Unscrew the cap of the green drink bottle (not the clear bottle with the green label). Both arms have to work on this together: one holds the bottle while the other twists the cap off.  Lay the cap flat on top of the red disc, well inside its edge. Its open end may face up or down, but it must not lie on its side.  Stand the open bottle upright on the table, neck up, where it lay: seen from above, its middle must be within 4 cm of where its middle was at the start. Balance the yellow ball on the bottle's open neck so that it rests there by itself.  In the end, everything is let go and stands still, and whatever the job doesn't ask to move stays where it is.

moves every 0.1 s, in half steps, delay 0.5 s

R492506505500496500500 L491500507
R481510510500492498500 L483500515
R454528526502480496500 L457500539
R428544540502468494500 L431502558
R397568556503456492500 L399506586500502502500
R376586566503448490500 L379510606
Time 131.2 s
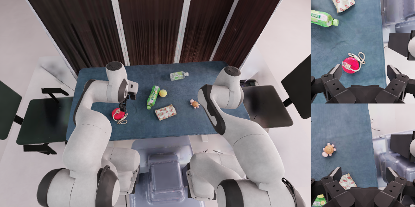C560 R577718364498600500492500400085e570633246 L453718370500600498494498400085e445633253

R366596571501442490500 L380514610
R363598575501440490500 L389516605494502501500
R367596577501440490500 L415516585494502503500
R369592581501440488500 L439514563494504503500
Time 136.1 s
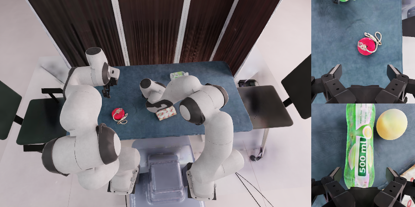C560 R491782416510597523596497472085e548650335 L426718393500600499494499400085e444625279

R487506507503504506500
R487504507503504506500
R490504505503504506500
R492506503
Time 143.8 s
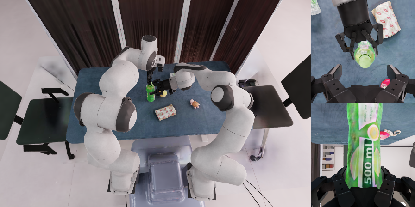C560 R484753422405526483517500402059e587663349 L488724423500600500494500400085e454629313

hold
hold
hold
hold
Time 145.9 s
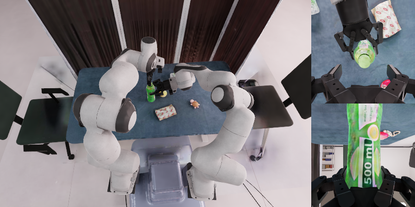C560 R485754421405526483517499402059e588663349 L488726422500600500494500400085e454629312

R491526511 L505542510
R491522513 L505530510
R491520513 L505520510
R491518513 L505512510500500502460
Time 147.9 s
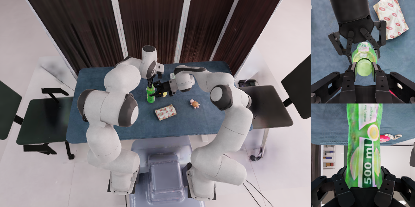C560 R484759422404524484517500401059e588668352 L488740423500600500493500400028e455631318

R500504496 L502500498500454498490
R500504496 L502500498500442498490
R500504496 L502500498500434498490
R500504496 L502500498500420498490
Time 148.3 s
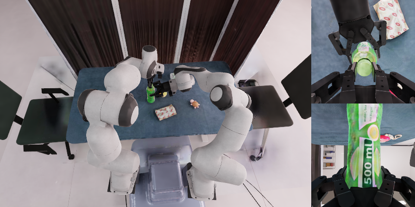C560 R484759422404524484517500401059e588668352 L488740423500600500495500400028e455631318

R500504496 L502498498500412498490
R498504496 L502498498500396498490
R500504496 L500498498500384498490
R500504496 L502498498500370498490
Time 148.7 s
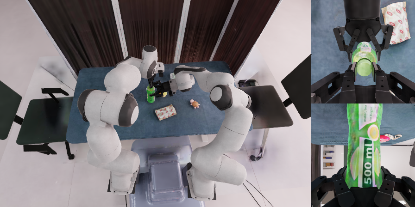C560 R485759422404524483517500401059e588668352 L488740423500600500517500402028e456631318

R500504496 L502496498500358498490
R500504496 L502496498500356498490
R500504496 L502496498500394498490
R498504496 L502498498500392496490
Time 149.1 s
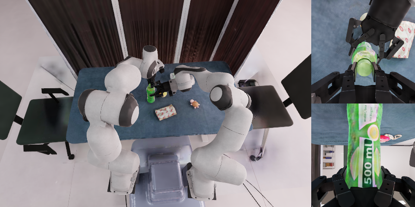C560 R485759422404524483517500401059e588668352 L488740423499600500561500421028e456631318

R498504496 L502502498502392496490
R498504496 L502504498502388496490
R498504496 L502498496502422496490
R498504496 L500492496502456494490
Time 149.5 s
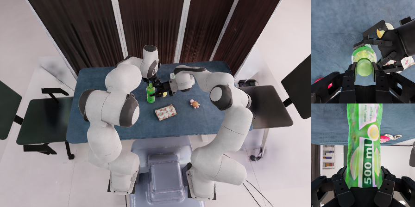C560 R485759422404524483517500402059e588668352 L488740423498600500598502479028e456631318

R498504496 L502480496500480494490
R498504496 L502468496500490494490
R498504496 L502460496500494494490
R500504496 L502456496502496494490
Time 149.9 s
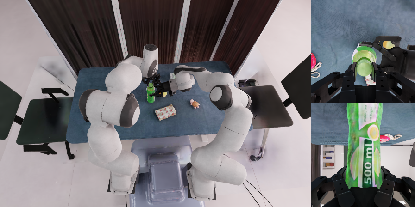C560 R485759422404524483517500401059e588668352 L488739423498600499595502532028e457631318

R500504496 L502460496502496494490
R500504496 L502466496502496494490
R500504496 L499472492502496494490
R500504496 L495478490500496494490
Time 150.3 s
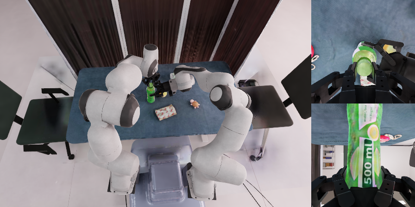C560 R485759422404524483517500402059e588668352 L488738423497600499590503543028e457631318

R500504496 L493480487500496494490
R500504496 L491480487500496494490
R500504496 L493482487500496494490
R502504496 L495486488
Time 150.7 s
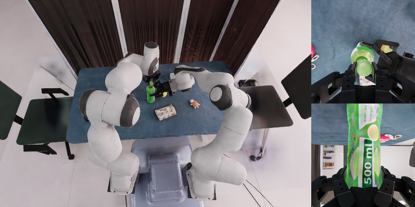C560 R484759422404524483517500402059e588668352 L489736425498600500590502543028e457631318

R502504496 L497494488
R502504496 L499502488
R502504496 L501506490
R502504496 L500506496
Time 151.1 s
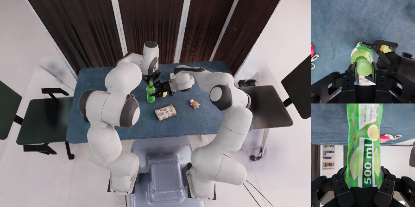C560 R484759422404524483517500402059e588668352 L489734425499600500590501544028e456631317

R502504496 L500504502
R502504496 L500502506
R502504496 L499500508
R502504496 L499500508
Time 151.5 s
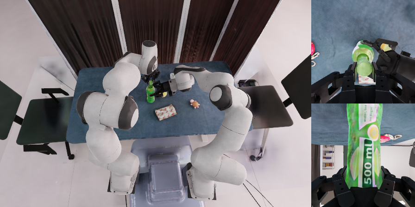C560 R484759422404524483517500402059e588668352 L489732423500600500589500546028e456630315

R502504496 L500500506
R502504496 L502500504
R502504496
R502504496
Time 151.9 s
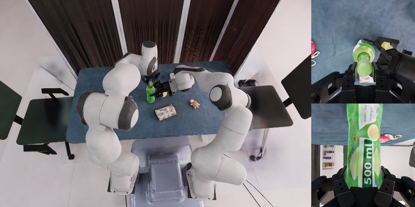C560 R484759422404524483518500402059e588668352 L488733422500600499589500546028e456630315

R502504496500500500526
R504504496500500500526
R504504496500500500526
R504502496500500500519
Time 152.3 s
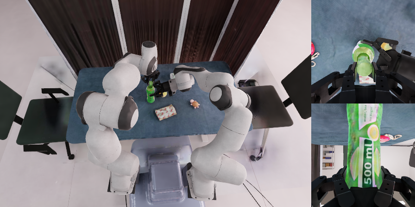C560 R484759422404524483518500402059e587668352 L488733423500600500589500545028e456630315

R502494498500500500506
R502488500
R504486500
R504486500
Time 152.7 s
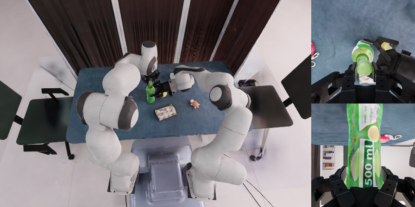C560 R484760422404524483517500402073e587668352 L488733423500600500589500545028e456630315

R504486500
R504486500
R504488500
R502492498
R514492497 L490502495500498500490
R524492498 L479502488
R542488499 L448502470500492500490
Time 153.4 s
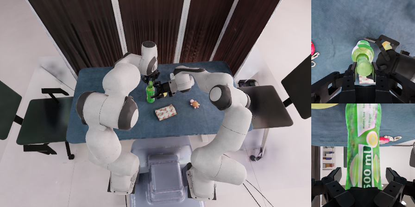C560 R484761422404524483517499401085e587669352 L488733423500600500589500545028e456630315

R556482501 L418502449500488500490
R574462502 L380498424500484500490
R586446501 L356492402502482500490
R584454505500498476500 L343488389502480500490
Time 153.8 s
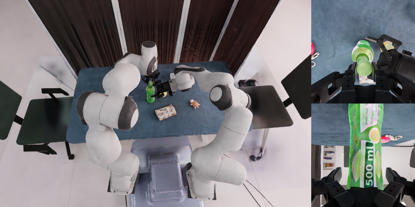C560 R485760423404525484517501401085e588668352 L488733423500600500589500545028e455629315

R576468506502498450500 L341488380504480500490
R552492506506500430500 L344494379504480500490
R530506506509502418500 L345500381504482502490
R514518505511502415500 L359536390504482504490
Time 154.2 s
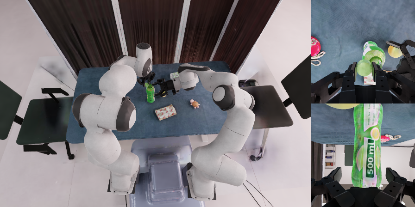C560 R494755425404523484517503401085e591665349 L476735418500600498586501551028e452628309

R510526505511502413500 L372568399504482504490
R513530507511504415500 L399612415504484504490
R521532512513504417500 L420642429501486506490
R525532514513506419500 L437654441500488506490
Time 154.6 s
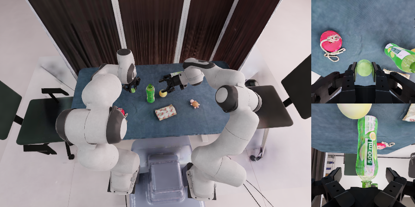C560 R506752429414548485518502402085e588656343 L452734404502600498579500561028e446625296

R527532516513506421500 L444658451498490506490
R525532518512506425500 L455644466498492506490
R520530522514506429500 L464630477498496504490
R514550521510506447500 L477600486
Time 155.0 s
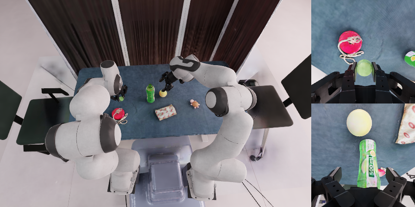C560 R507755430440579488520501402085e576648338 L437743393503600500573498568028e443625289

R509570517507506460500 L489574493
R507578515502504478500 L492544495
R505580516499504488500 L496522498
R502562520499504494500 L500508500
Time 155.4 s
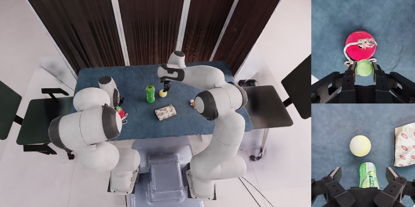C560 R511759432478597496520500402085e564646335 L429764386501600501569498573028e443625298

R500542520500506496500
R494526520
R491518515
R491516513
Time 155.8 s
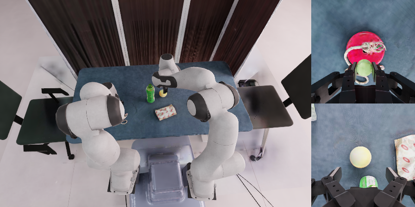C560 R512765432498600500520500402085e557647336 L427775385500600500568500573028e443628309

R491518511
R493518511
R495516510
R497512508
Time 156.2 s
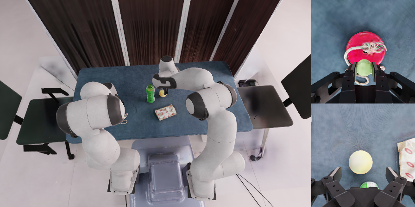C560 R513769433499600500519500402085e556650338 L427776385500600500569499573028e443628310

R500504504
hold
R502494498
R502494496
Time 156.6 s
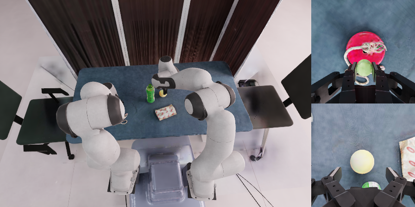C560 R512771434500600500517500402085e555651339 L427776385500600500569499573028e443628310

R502496496
R502496494
R502496494
R502496494
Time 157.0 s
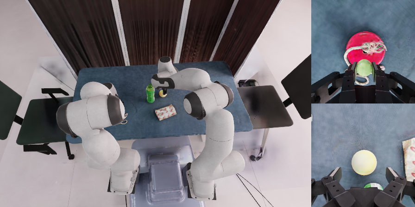C560 R512772435500600500517500401085e555652340 L427776385500600500569499573028e443628310

R502496494
R502496494
R502496494
R502496494
R502496494
R502496494
R502498494
R502498496
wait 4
R500514502 L498504500
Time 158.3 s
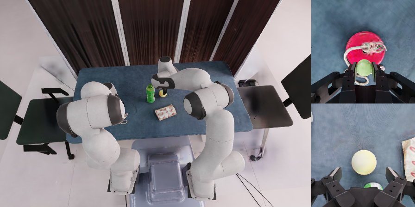C560 R512771434500600500517500401085e555651339 L427776385500600500569499573028e443628311

R500528502 L498510500
R500542502 L498518500
R500552504 L498524500
R497558508 L498526500
R497560512 L500528500
R495560514 L500526502
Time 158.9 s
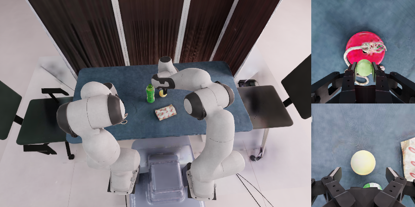C560 R513771434500600500517500401085e555651339 L427776385500600500569499573028e443628311

R495560516 L500526502
R495556516 L500524504
R495552516 L498522504
R495540518 L498516502
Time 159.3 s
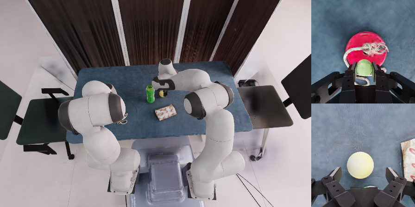C560 R513777432500600500517500402085e555652340 L427779385500600500568499573028e444629314

R495530518 L498508502
R492520519 L498504502
R492516519
R492516519
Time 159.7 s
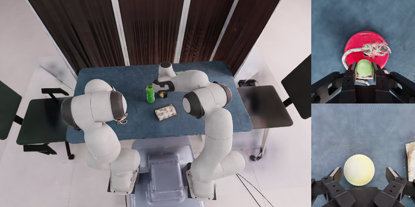C560 R513782432500600499518499402085e555655342 L427782385500600500568500573028e444630317

R492516519
R493516517
R493514513
R495510510
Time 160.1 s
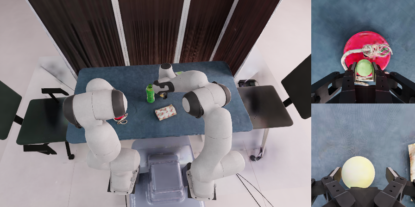C560 R514784432500600499518499402085e554656343 L427784385500600500568500573028e444631319

R496504504
R498500502
R500496498
R502494498
R502496496
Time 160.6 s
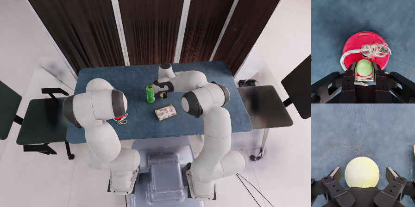C560 R513786434500600500517500401085e554658345 L427784385500600500569500573028e444631319

R502496496
R502496496
R502496496
R502496496
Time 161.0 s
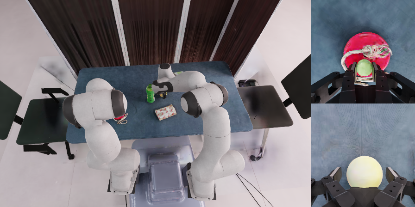C560 R512787435500600500517500401085e553659345 L427784385500600500569500573028e444631319

R502496496
R502496496
R502496496
R502496496
R502496496
R502496496
R502496496
R502496494
R502498494
R502500494
R502500494
R502500496
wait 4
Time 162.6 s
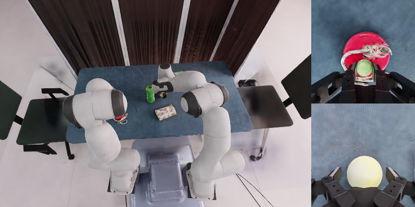C560 R512786435500600500517500401085e553659345 L427784385500600500569500573028e444631319

hold
L500504500
R500500500500500500460 L500504500500498502515
R500500500500500500460 L500504500498498502515
R500500500500500500460 L502502500498498500515
R500500500500500500460 L502500500500498500510
R500502500500500500460
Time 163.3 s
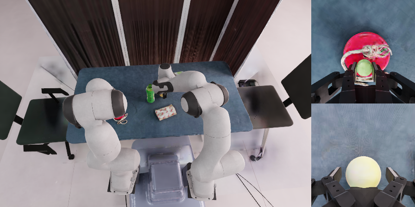C560 R513786434500600500517500401085e553658345 L427784385500600500569499573028e444631320

R500502500500500500460
R500502500500500500460
hold
hold
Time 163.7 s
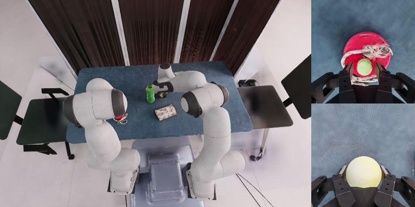C560 R513786434500600500517500401059e553658345 L427784385500600500569500573043e444631320

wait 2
R500488502 L502492502
R500476502 L502484502
R500442502 L500474500
R500410500 L500466498
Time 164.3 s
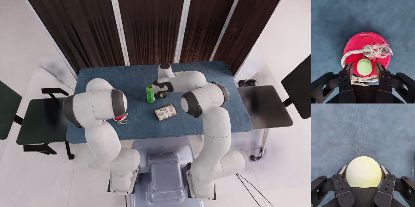C560 R513786434500600500517500401059e553658345 L427784385500600500569500573044e444631320

R498370500 L499444494
R496342498 L499426492
R494326496 L487388487498502500540
R491322493498498506490 L474358480498502500540
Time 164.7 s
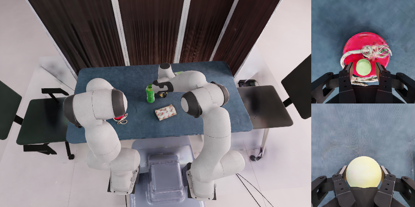C560 R513785434501600500517500401059e554656343 L427784386500600501568499574044e444631319

R487324493497498508490 L450352470500502500540
R484330495497498508490 L429358460502502500528
R465340491495496510490 L429392456502502500515
R447350486495496510490 L441426457
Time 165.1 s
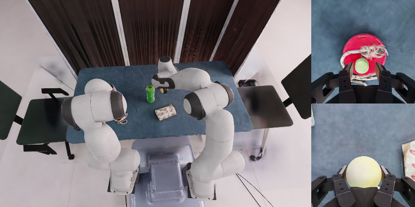C560 R514768435503600501517500401059e555650338 L427780387500600500568500574044e444629315

R402394468495494510490 L465460465498506500500
R367434453497494508490 L482484472498508502500
R354480446497498508490 L490494477496508502500
R356508444496498506490 L492498477496508502500
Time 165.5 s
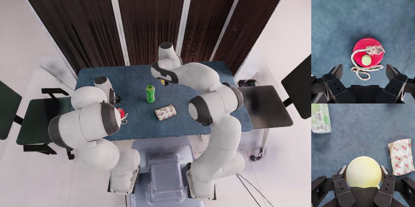C560 R515737434504600501515501401059e557641328 L419759385500600501566499575085e442625297

R395530461496500506490 L492496477496508502500
R429546480496500506490 L492496479496508502500
R462554499 L492496481498508502500
R477558510 L493494485
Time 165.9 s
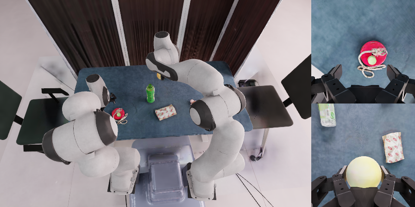C560 R505723430503600502517501401059e557638323 L416754384501600502565498576085e441625289

R481544514 L497494490
R481528514 L501494492
R481516514 L502496494
R481508514 L502498496
